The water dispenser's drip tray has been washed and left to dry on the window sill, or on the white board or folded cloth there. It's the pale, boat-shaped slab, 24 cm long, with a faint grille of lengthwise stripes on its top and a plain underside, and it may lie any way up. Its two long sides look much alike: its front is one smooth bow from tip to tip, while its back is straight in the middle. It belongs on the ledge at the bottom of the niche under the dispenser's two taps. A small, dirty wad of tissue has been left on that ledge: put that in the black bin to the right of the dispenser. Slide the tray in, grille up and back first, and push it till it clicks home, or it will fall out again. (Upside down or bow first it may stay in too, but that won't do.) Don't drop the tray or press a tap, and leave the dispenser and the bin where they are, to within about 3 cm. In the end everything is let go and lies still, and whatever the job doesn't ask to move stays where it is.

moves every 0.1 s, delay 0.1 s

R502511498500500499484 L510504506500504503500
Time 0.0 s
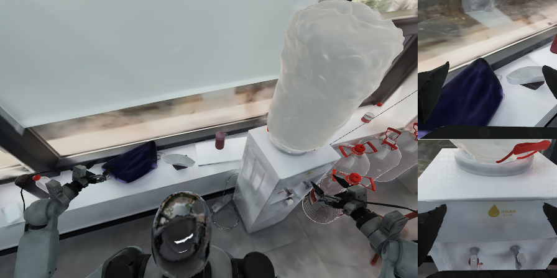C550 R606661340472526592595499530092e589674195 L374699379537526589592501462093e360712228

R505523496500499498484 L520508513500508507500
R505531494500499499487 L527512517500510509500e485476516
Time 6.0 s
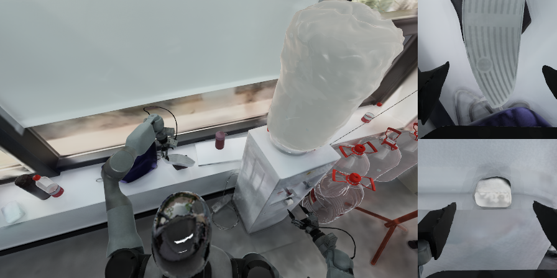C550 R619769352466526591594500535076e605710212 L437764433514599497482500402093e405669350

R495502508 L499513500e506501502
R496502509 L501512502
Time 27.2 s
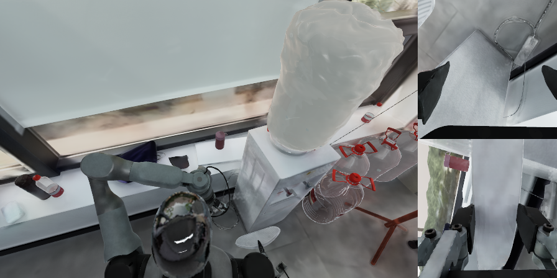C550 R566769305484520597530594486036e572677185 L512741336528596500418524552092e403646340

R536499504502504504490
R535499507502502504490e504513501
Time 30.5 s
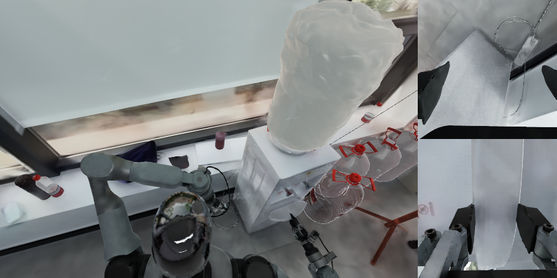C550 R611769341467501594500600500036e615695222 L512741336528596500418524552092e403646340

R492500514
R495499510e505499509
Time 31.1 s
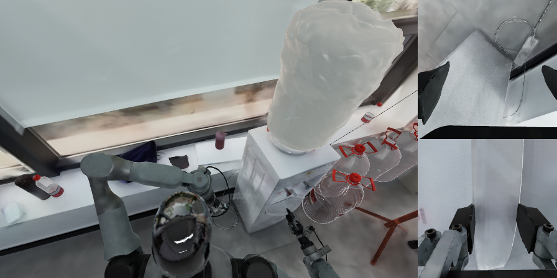C550 R608770347467501594500600500036e617695226 L512741336528596500418524552092e403646340

R498500504
R498500505
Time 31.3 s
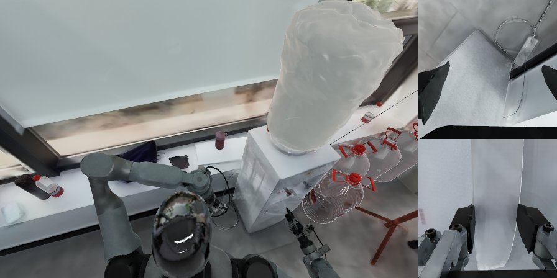C550 R608770348467501594500600500036e617695227 L512741336528596500418524552092e403646340

R498500505
R499500505
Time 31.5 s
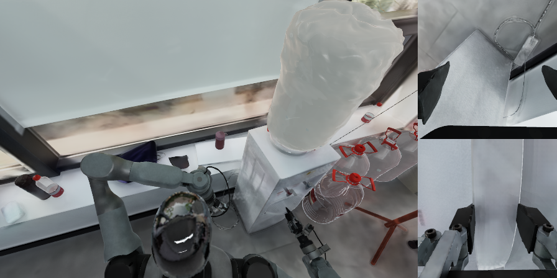C550 R608770348467501594500600499036e617696227 L512741336528596500418524552092e403646340

R498500506
R498500506
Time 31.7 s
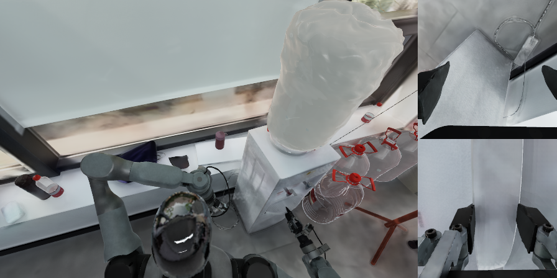C550 R608770349467501595500600499036e617696227 L512741336528596500418524552092e403646340

R498500505
R499500503
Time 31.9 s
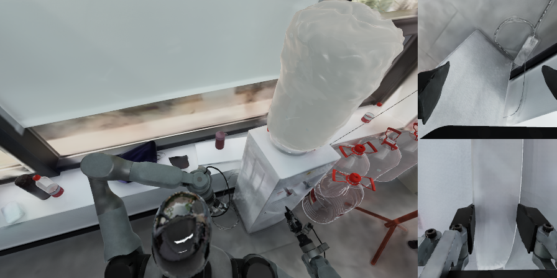C550 R608770350467500594500600499036e617696228 L512741336528596500418524552092e403646340

R499500503
R499500503
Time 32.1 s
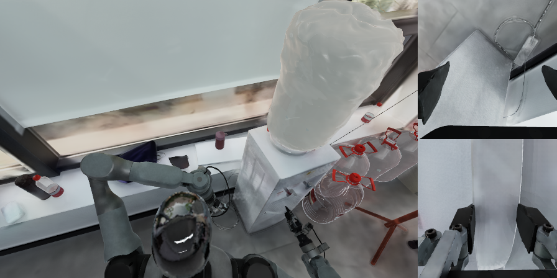C550 R608770350467500594500600500036e617696228 L512741336528596500418524552092e403646340

R499500503
R498500503
R499500503
R499500503
R499500503
R499500503
R499500503
R499500503
R499500503
R499500503
R499500502
R500500500
R500500500500499499523
R500500500500499499523
R500500501500500500520
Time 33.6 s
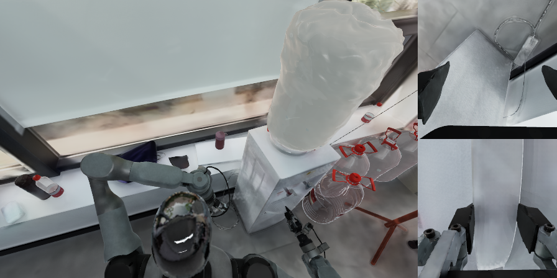C550 R608770350467500594500600500044e618696228 L512741336528596500418524552092e403646340

R500500500500500500507
hold
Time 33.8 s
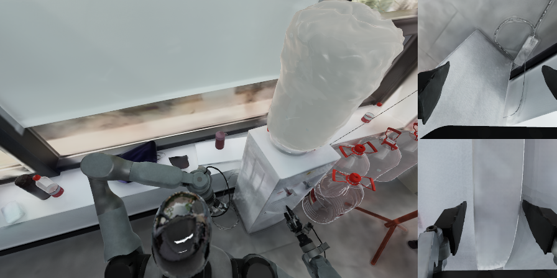C550 R608770350467500594500600500057e618696228 L512741336528596500418524552092e403646340

hold
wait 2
R504499488500500500515
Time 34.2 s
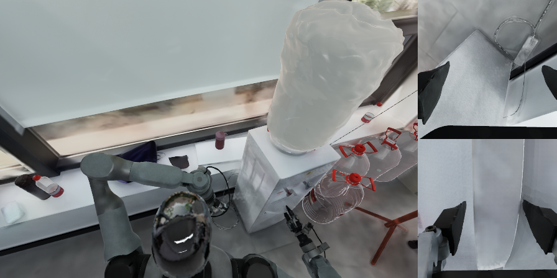C550 R608770350466500594500600500057e618696228 L512741336528596500418524552092e403646340

R509498477500500500515
R513499471499501500524
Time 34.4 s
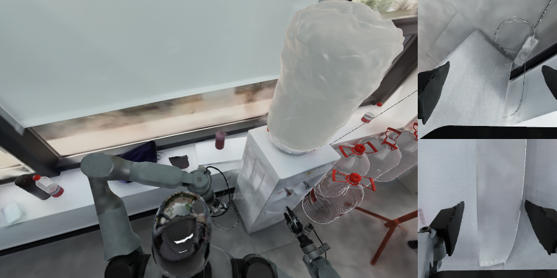C550 R608769347466500594500600500065e617695227 L512741336528596500418524552092e403646340

R512498474499501500516
R510497478500501500510
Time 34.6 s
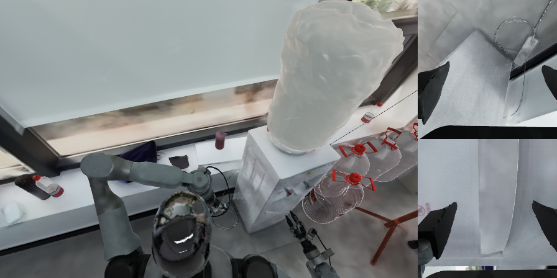C550 R610769341466501594500600499078e616694224 L512741336528596500418524552092e403646340

R509498482
R506499489
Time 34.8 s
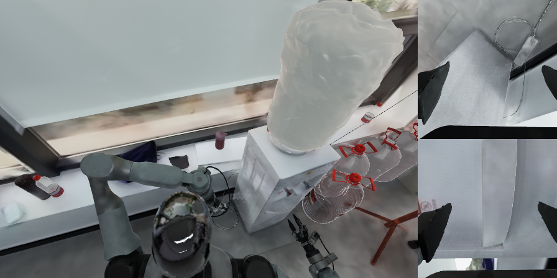C550 R612768337466500594500600500084e615693222 L512741336528596500418524552092e403646340

R505498492500501500508
R504496492500500500508
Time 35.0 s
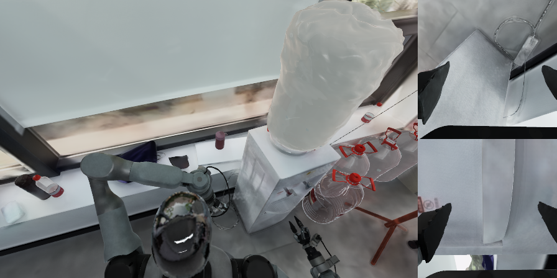C550 R613768335466501594500600500085e614692221 L512741336528596500418524552092e403646340

R504497491500500500506
R504497493
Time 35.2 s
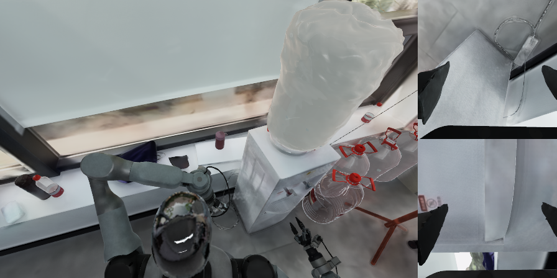C550 R613767334466500594500600500091e614691220 L512741336528596500418524552092e403646340

R503498493
R503498493
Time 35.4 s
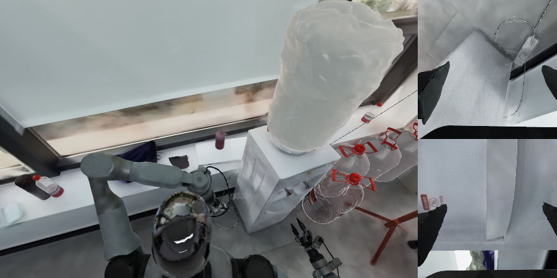C550 R614767332466500594500600500092e613691220 L512741336528596500418524552092e403646340

R503498493
R504498494
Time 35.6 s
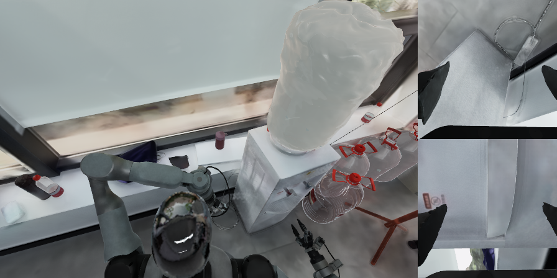C550 R614766331466500594500600500092e613690219 L512741336528596500418524552092e403646340

R503498497
R502499499
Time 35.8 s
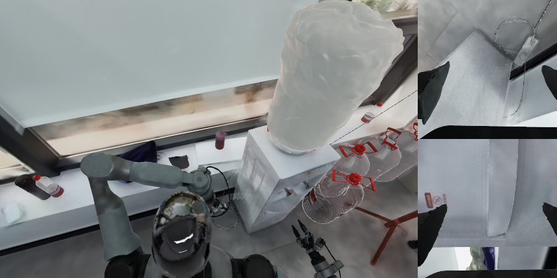C550 R615766330466500594500600500092e613690219 L512741336528596500418524552092e403646340

hold
hold
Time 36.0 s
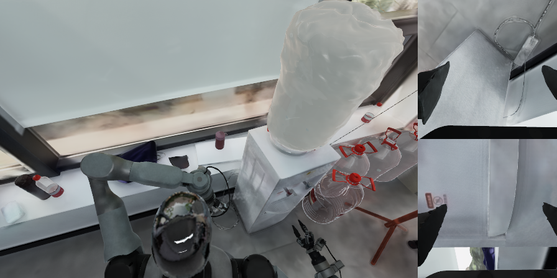C550 R615766330466500594500600500092e613690218 L512741336528596500418524552092e403646340

hold
hold
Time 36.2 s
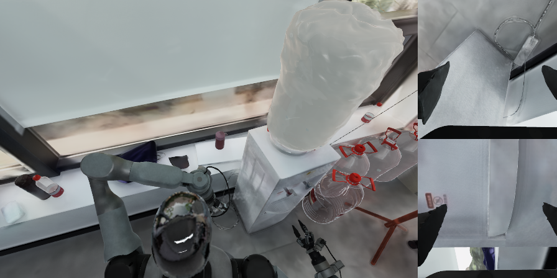C550 R615766330466500594500600500092e613690218 L512741336528596500418524552092e403646340

hold
hold
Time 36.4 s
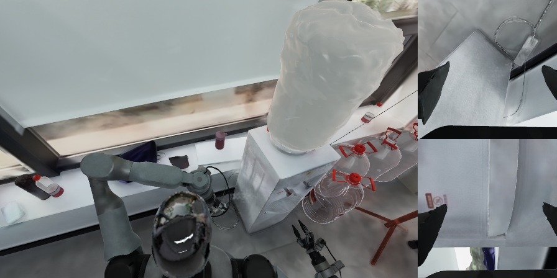C550 R615766330466500594500600500092e613690218 L512741336528596500418524552092e403646340

hold
hold
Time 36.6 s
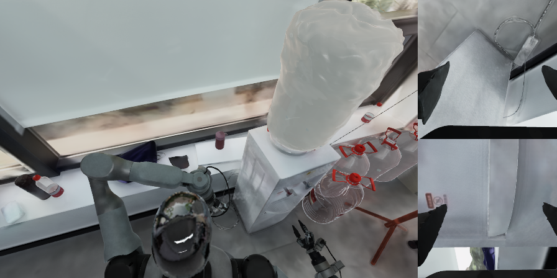C550 R615766330466500594500600500092e613690218 L512741336528596500418524552092e403646340

hold
hold
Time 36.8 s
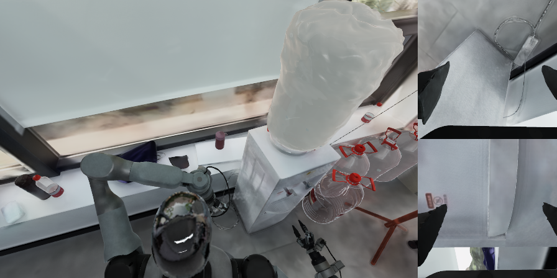C550 R615766330466500594500600500092e613690218 L512741336528596500418524552092e403646340

hold
hold
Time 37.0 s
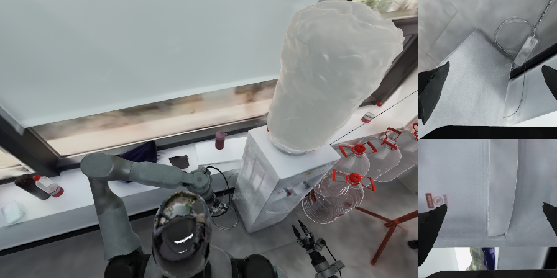C550 R615766330466500594500600500092e613690218 L512741336528596500418524552092e403646340

done
